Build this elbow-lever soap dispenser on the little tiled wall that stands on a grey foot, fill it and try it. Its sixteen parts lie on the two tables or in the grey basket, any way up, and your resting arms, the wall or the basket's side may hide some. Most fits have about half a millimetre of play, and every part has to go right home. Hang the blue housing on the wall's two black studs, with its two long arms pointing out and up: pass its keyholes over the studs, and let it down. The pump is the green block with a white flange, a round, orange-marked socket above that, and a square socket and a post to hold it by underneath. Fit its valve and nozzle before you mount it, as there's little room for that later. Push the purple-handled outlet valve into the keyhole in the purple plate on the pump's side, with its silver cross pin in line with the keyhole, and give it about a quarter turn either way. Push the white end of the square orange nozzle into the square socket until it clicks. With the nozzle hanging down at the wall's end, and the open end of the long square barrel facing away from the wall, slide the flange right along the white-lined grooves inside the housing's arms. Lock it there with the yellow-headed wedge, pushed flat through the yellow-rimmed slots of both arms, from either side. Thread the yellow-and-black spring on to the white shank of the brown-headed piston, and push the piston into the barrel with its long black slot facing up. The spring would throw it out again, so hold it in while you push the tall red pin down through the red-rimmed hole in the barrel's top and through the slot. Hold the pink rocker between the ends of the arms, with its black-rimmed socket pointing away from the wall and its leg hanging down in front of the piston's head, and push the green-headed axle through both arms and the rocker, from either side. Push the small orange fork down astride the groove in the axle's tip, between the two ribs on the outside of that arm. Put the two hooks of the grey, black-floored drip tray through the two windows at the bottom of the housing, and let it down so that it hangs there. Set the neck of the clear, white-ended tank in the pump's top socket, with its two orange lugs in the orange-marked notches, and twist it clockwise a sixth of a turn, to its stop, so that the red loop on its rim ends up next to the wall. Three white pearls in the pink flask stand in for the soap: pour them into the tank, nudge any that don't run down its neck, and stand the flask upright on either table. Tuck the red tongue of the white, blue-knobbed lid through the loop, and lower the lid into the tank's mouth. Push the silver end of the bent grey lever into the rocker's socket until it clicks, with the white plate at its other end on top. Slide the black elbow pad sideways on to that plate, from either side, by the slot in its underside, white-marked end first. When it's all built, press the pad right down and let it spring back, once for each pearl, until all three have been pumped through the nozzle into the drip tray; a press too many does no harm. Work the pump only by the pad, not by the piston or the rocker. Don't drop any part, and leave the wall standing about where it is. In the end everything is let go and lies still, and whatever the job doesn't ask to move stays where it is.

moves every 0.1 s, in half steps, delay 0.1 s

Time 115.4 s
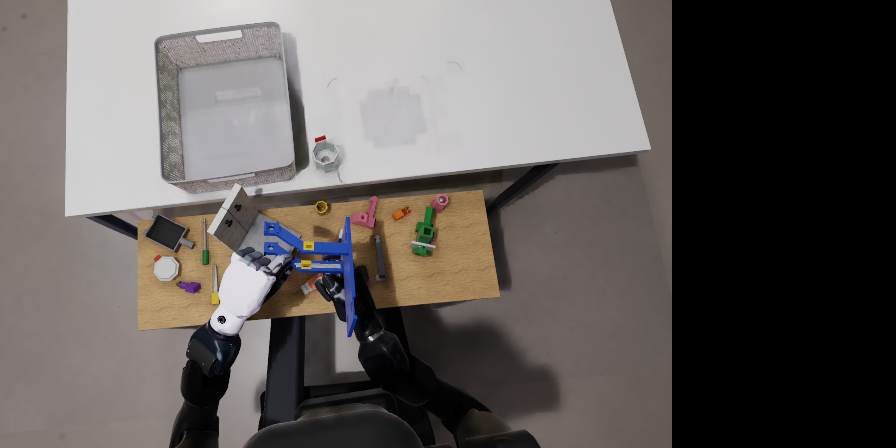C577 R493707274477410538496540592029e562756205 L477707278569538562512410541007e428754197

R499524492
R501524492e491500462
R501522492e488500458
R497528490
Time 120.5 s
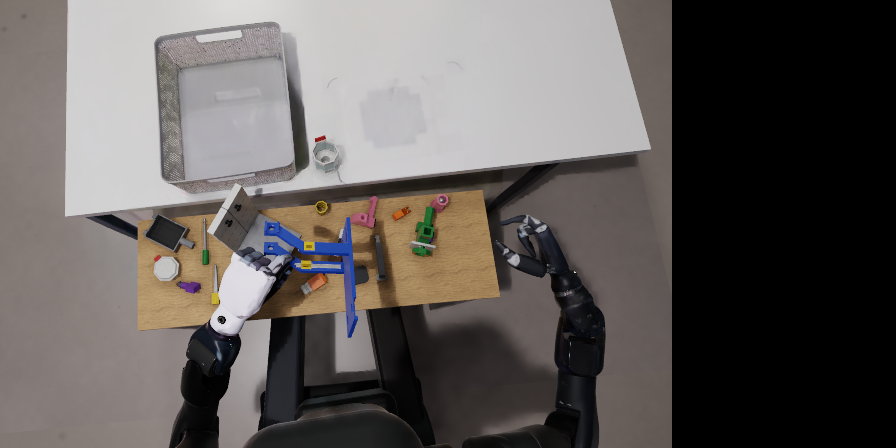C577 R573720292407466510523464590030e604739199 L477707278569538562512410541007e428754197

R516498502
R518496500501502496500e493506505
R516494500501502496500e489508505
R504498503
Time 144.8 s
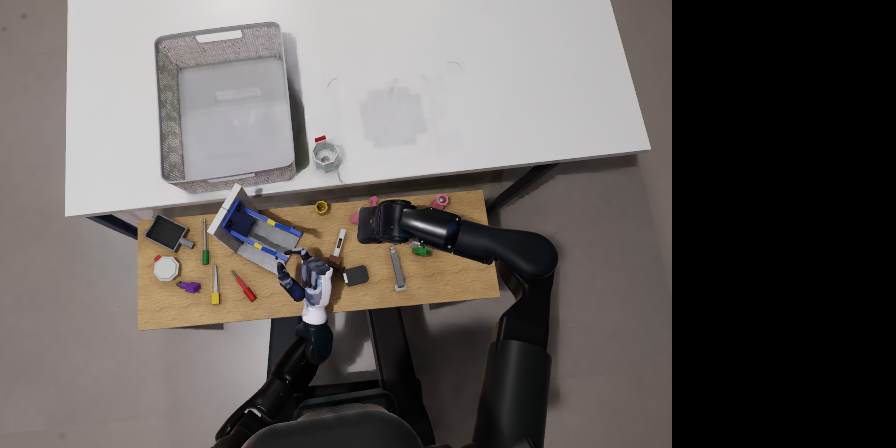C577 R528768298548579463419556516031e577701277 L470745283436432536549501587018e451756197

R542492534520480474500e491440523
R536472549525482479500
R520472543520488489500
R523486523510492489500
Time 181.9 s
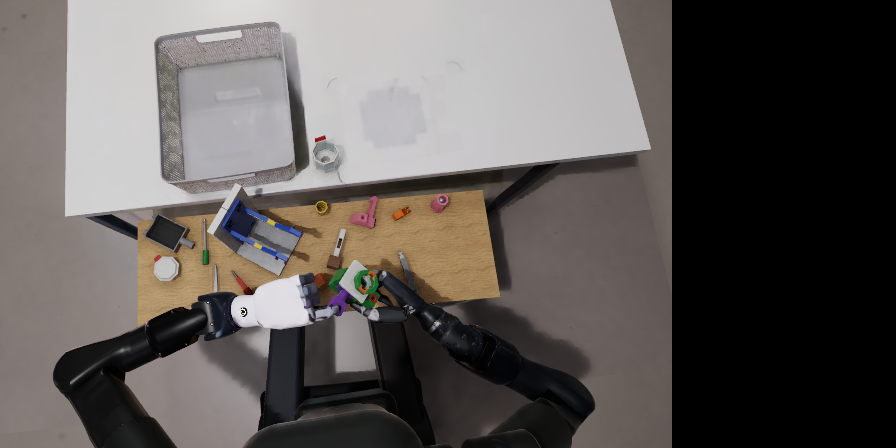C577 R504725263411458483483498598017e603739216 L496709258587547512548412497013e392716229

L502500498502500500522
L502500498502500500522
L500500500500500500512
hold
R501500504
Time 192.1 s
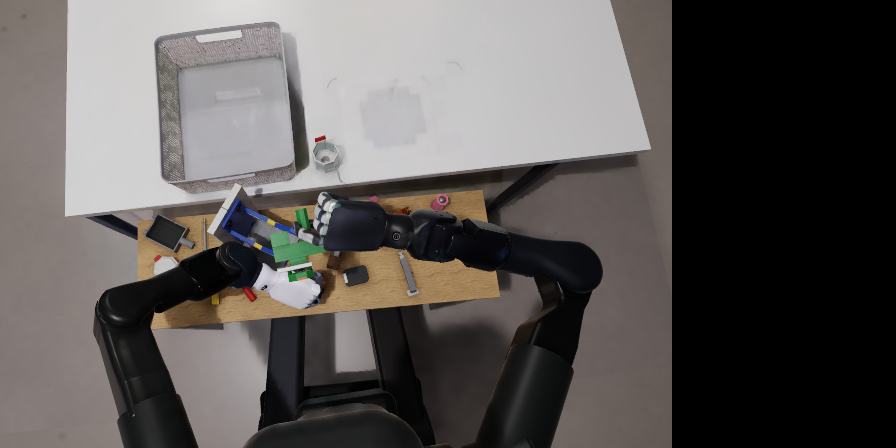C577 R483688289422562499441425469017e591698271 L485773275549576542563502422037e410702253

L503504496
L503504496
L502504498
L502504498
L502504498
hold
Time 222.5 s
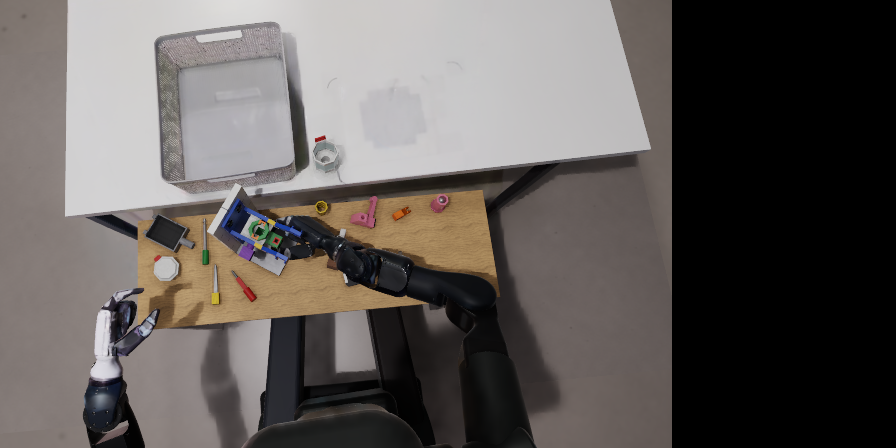C577 R460764296405504470470495595017e560732261 L411722260583492555446466577037e411744160

R485496506
R485498506e484488512
R491498505e490490511
R495494505
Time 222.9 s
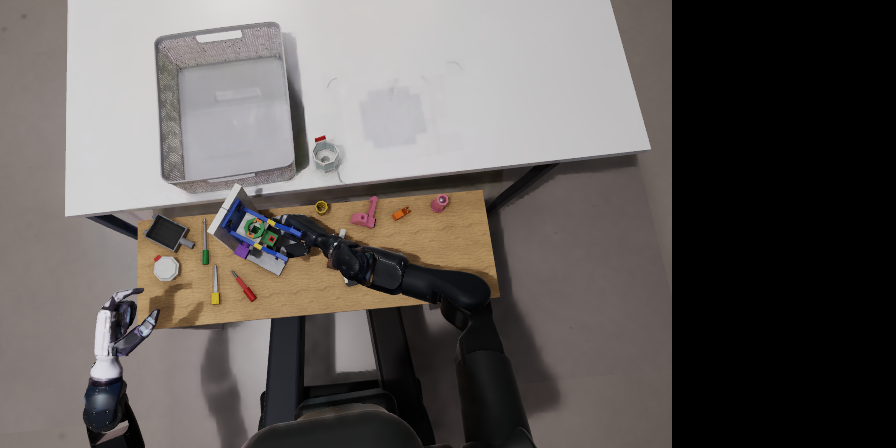C577 R458764297405503470470496595017e558731262 L411722260583492555446466577037e411744160

R497496504
R497498504
R497498504
R497496504
R498496502
R498498502
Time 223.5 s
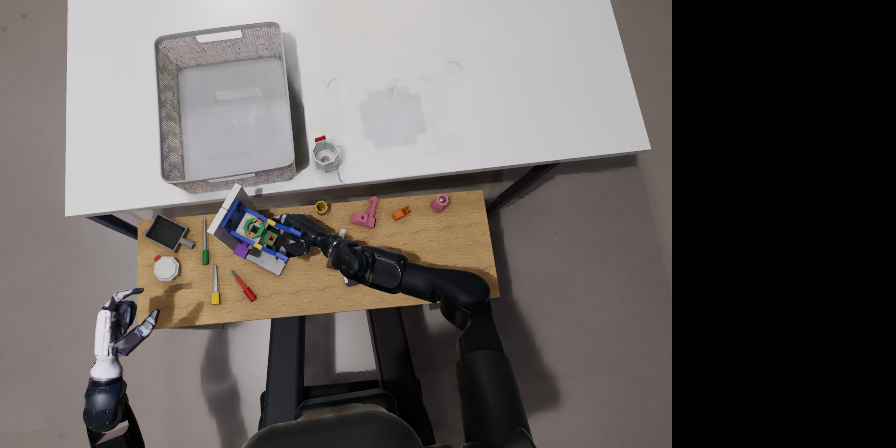C577 R457764297405503470470496595017e557731263 L411722260583492555446466577037e411744160

R498498502
R498496502
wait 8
R500498502500500502522
R500498502500500502522
R500498502500502500511
R504512497
R506514497
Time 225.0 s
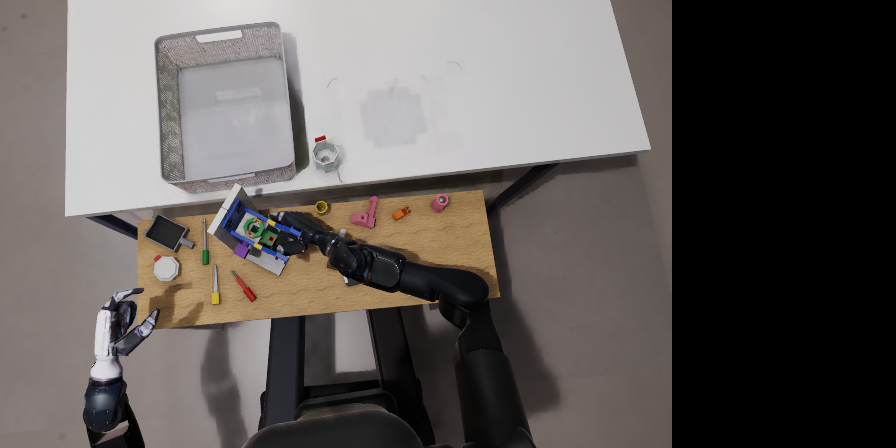C577 R456762298405502470470494595027e557730263 L411722260583492555446466577037e411744160

R506512499
R516500502
R526492503
R543482512
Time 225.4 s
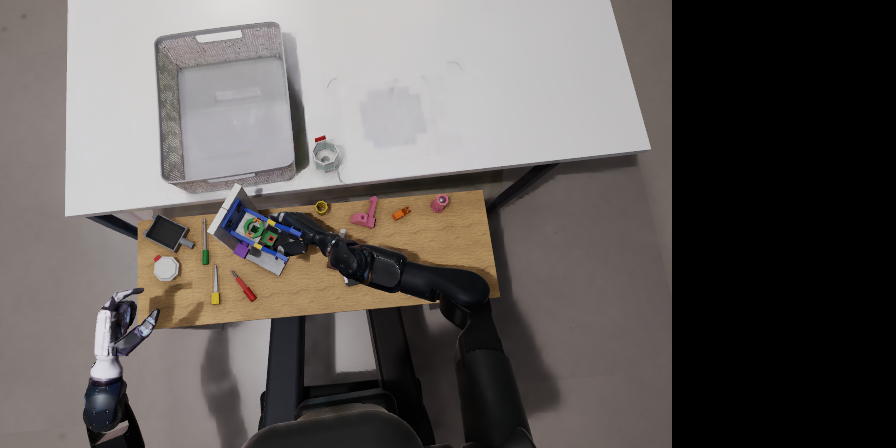C577 R457761297405502470469494595027e559730263 L411722260583492555446466577037e411744160

R556478520
R544486518
R524494513
R509500505
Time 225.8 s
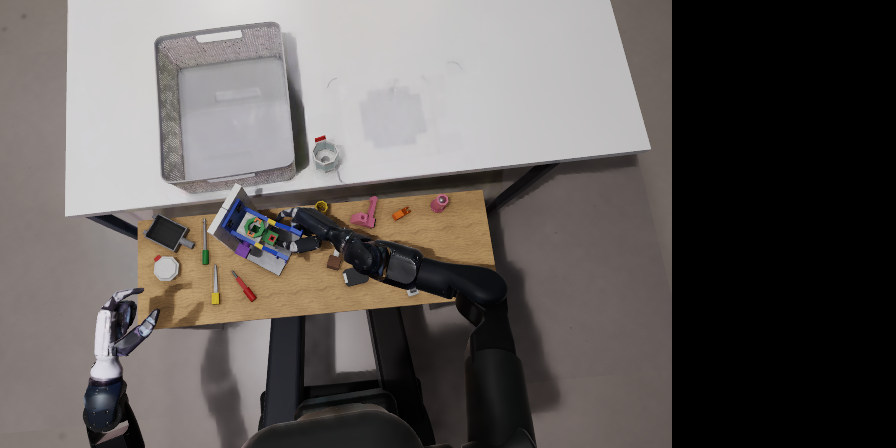C577 R464759299405503470470495595027e565728264 L411722260583492555446466577037e411744160

hold
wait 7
R522486505 L481506489497498504493
R545472512500498502500 L463510479495498507493
R564462521496504512500 L467528490492494515500
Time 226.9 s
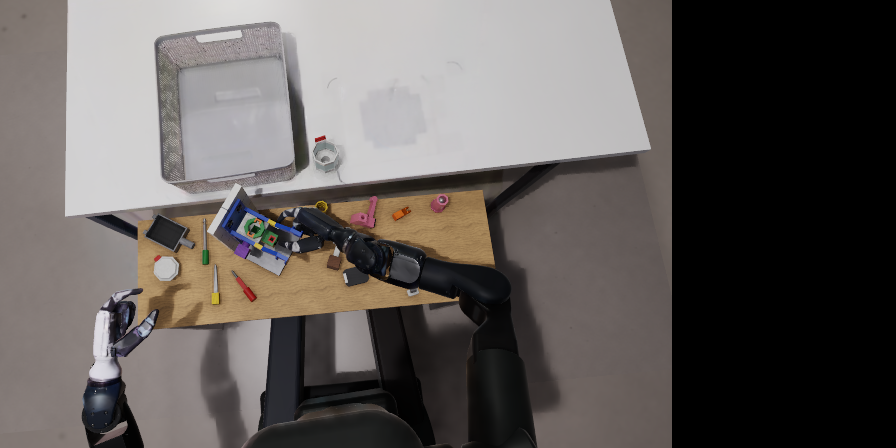C577 R467756299405501469469496595027e568727264 L409723259583494555446466577037e411743160

R573460526491510519500 L481540506487492522500e502502500
R570472520489510519500 L494540511487494520500e509508507
R573484512490508515500 L496534512492494517500
R575482512494508515500 L496534514491494519500
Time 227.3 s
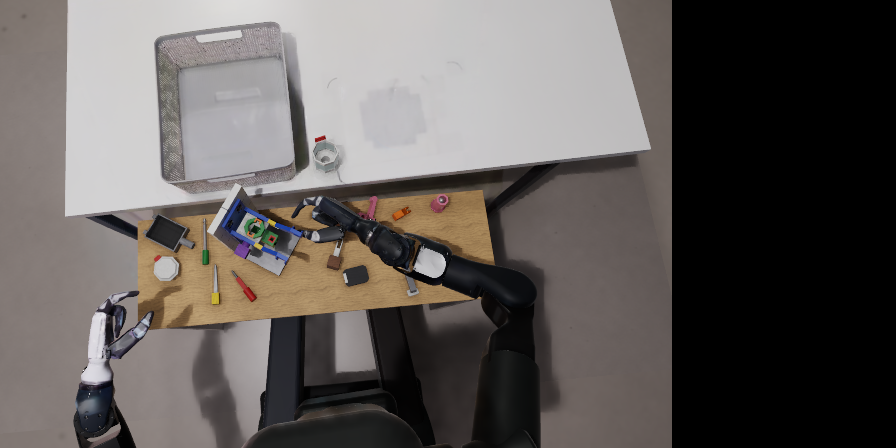C577 R478747303404486474474498597027e579725262 L406730260580512559448464578036e410743159

R578478517496510516500 L496536514491492521500
R557492510495508507500 L497522510496494514500
R560496506497508506500 L499522508496496512500
R568484507499508510500 L496530512494494517500
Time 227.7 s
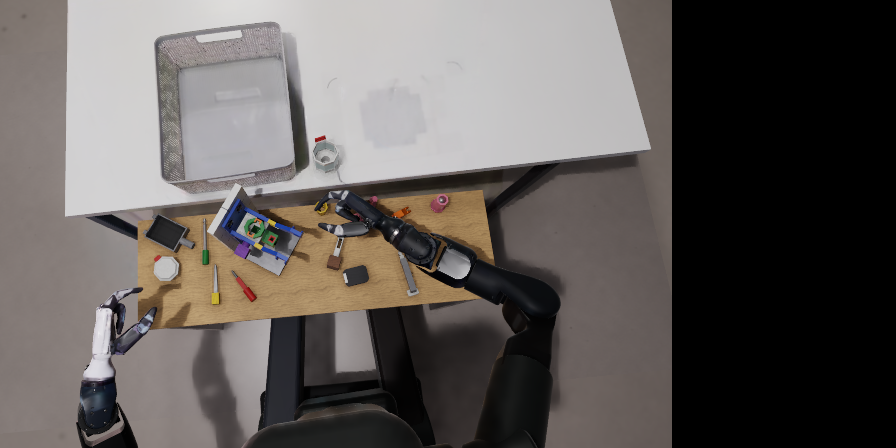C577 R489743305405477479479498598027e588725258 L405736262575525561450461577036e410743160

R579482511500510512500 L496532512493494519500
R559494508499508506500 L499518508496496514500
R558494504499508504500 L497518508496498514500
R566482503503508506500 L495526507495496520500
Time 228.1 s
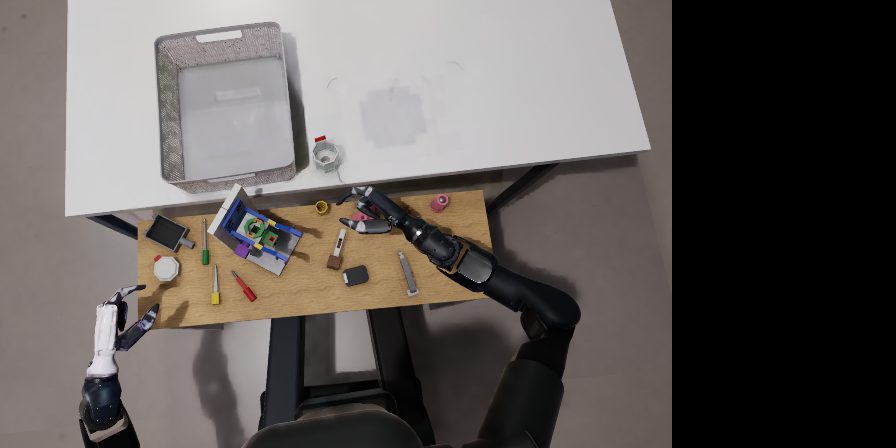C577 R500739307406470484484497599027e595724253 L404741264569536562452458577036e410744161

R578478504505510509500e545504454 L495528509495496522500
R560494502501508504500e530510460 L499516506498498514500
R556506491500506502500 L499514506498498514500
R562498488504506503500 L495520507497496520500
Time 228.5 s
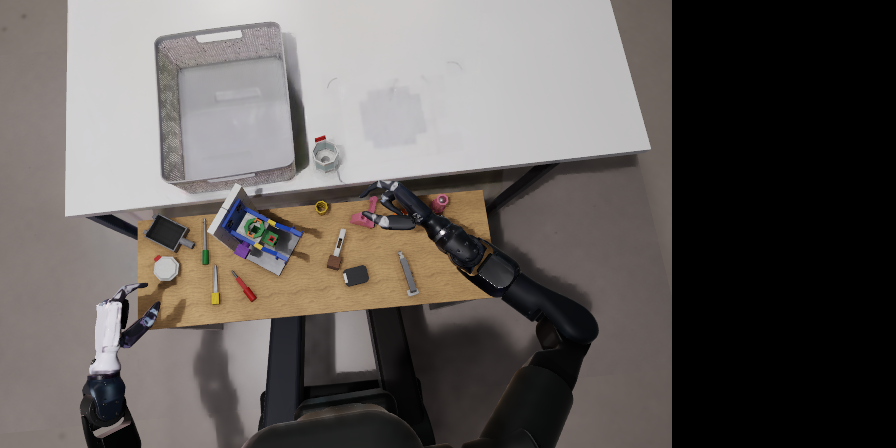C577 R512734308407465488489494599027e602723247 L402745265562547563455455577036e410744161

R577480498508510503500 L495522509497496522500
R557490500504508501500e525506461 L499514506500498514500
R557494496504506501500e520512454 L499512504500500514500
R561498484506506503500 L497518506499500520500
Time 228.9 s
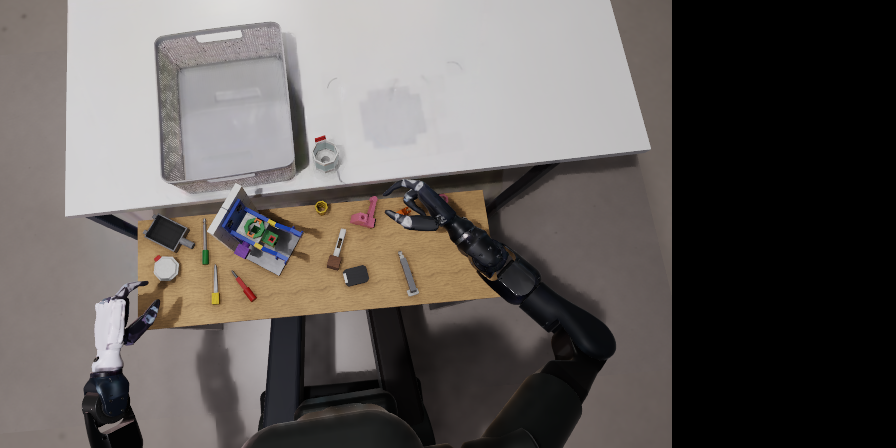C577 R524727309408462491495487599027e608722240 L401749266554556563460451577036e410744162

R569500481506508501500 L495520507499498522500
R554498491504508499500 L499512506498498514500e482488496
R556494491506508499500e516510454 L499510504500500514500e478486495
R564486486510510499500e516514444 L496516501499502522500
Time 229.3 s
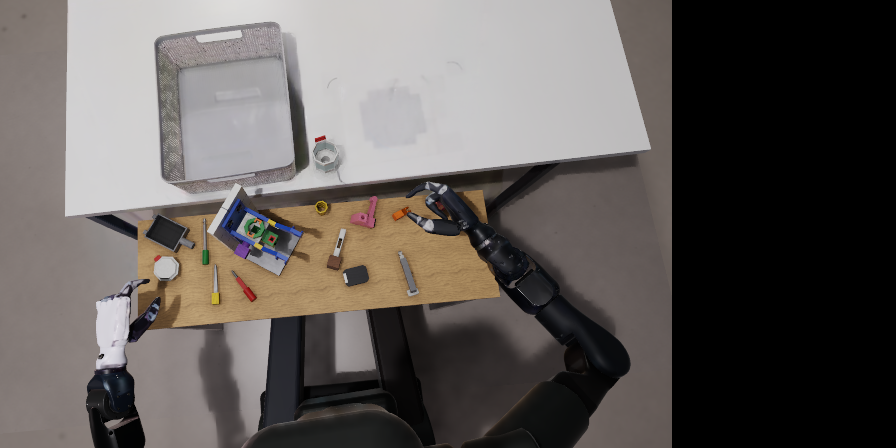C577 R533725307408461493499483598027e612722234 L400752268546562564464447577036e409744162

R567500479506512499500 L494516501499500524500
R543516478 L500512502498500516500
R553502481504508497500e510510453 L499508504500502516500e482488498
R565492481508510497500e510512443 L496510503501502520500e478486497
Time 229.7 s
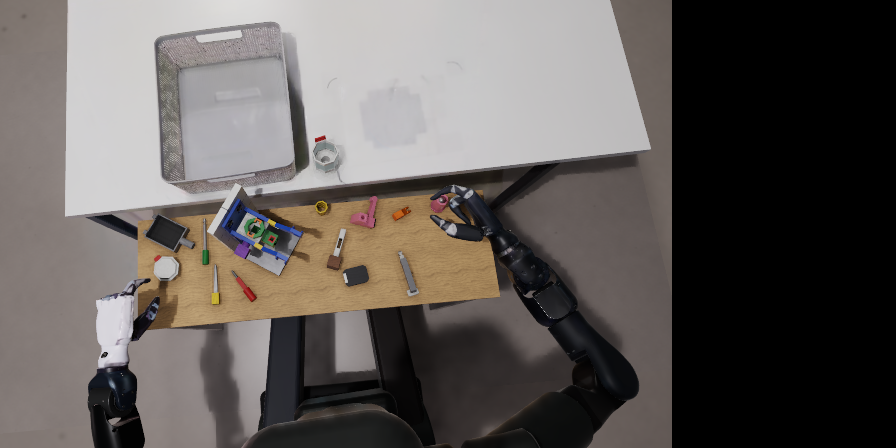C577 R546720305408461496506475597027e615723225 L400754268536568564473442577036e407742162

R568506473504512499500 L494514501499502524500
R542522473498506498500 L496512501498500516500
R550510476503510494500e505510450 L498508502500500514500
R562500474507512493500e502512440 L497506504503502521500
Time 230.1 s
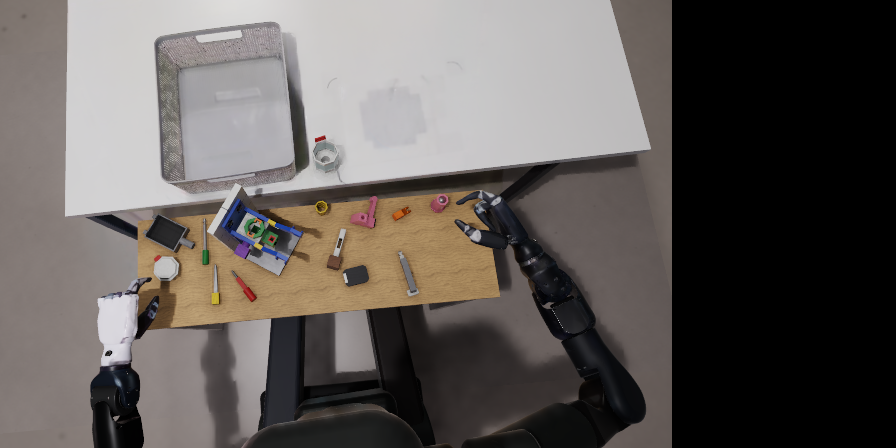C577 R556719302407462500512471595027e617724217 L399756269528573563481440578036e405741162

R567512467503514494500 L497508506503502525500e480486499
R539526469497508496500 L499506504500502516500e476484499
R546518470499510494500e497510447 L500504502500504516500
R557508465503514492500e492512438 L499504504503504521500
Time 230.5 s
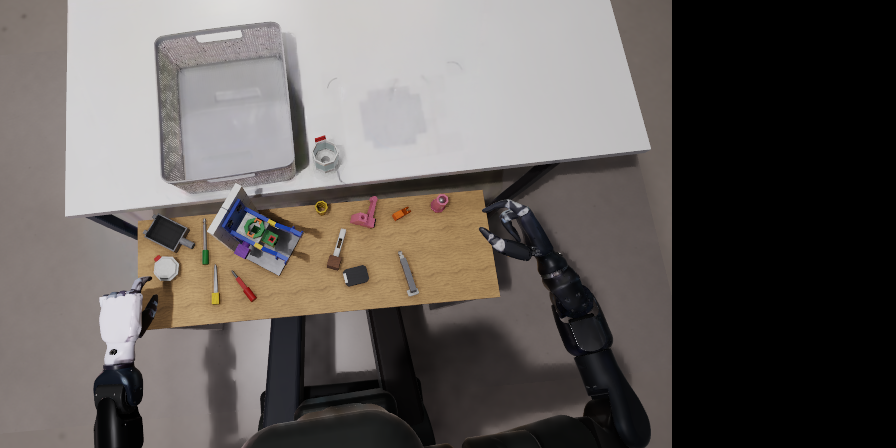C577 R568718297406466506518465592027e618724206 L398757270517575564491437577036e403740162

R562518458501516494500 L501504504503504523500
R535530464497508496500 L502504502502502514500
R519518482496504497500e482520471 L501502504503504521500
R505508493e473532488 L503504506504508533500e481488504
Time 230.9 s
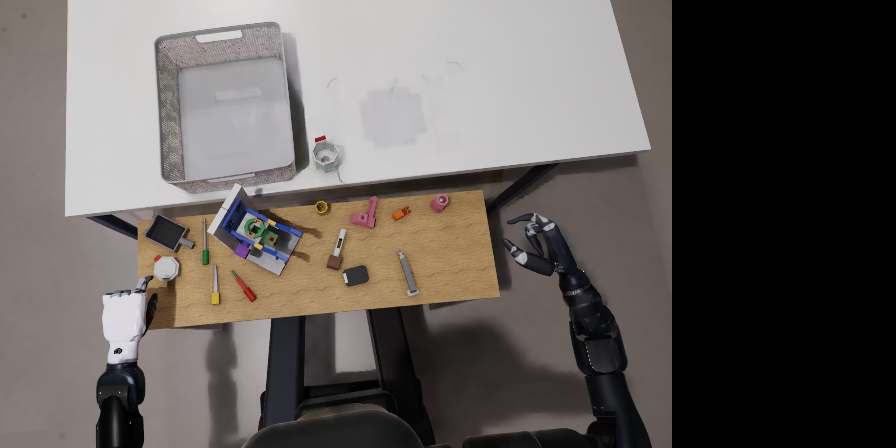C577 R577719292405470512523463590027e617726199 L398758270507576565502435576036e402739163

R496510497 L507504507505510535500e479486505
R492512497 L507504505505512537500
L511504506505512535500
Re471532502 L513502506508512533500
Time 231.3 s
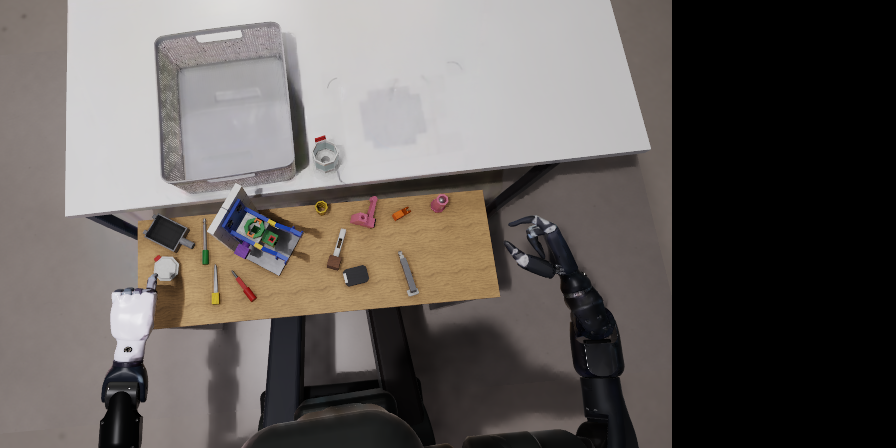C577 R577720292406468512524465590027e614729198 L400758271493573568522435573036e400738163

Re466538501 L516502504508514533500
R492504501 L518502502506514533500
R496502499 L520502503506516533500
R508494503 L524502503508518533500
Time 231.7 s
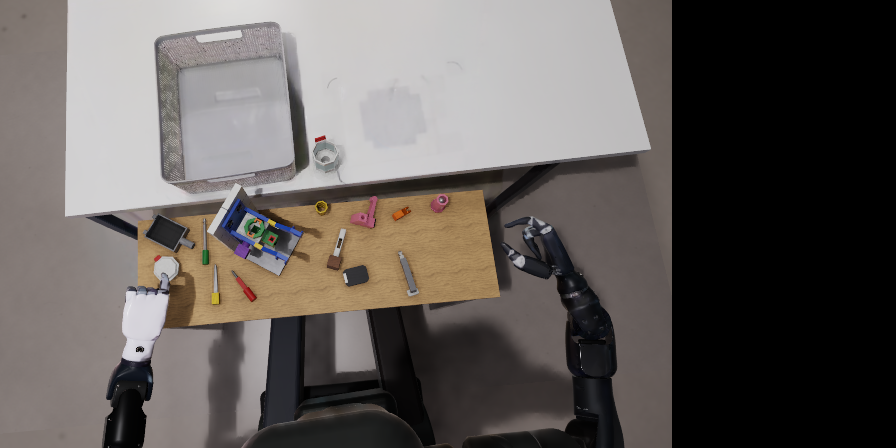C577 R576721291406468512524465591027e610733198 L403758272481566573547441566036e399737165

R504496501e471528506 L526504501508518533500
Re467530506 L526506500506518531500
R494504501 L529508498506520531500
R498504500 L527508496506522531500
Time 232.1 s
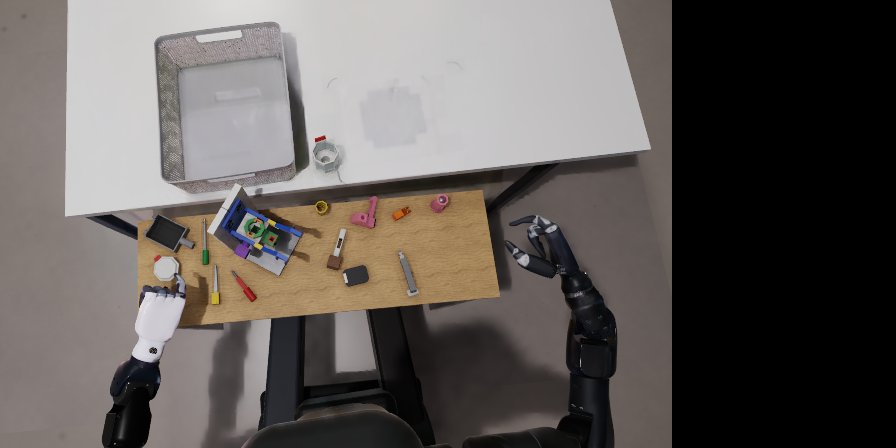C577 R576720292406468512524464590028e608736198 L408759273476558578565450557036e397736166

R506496501 L529510494506522531500
Re477520505 L529512492506522531500
Re475522507 L534514490506524529500
R496502499 L532516490504524529500
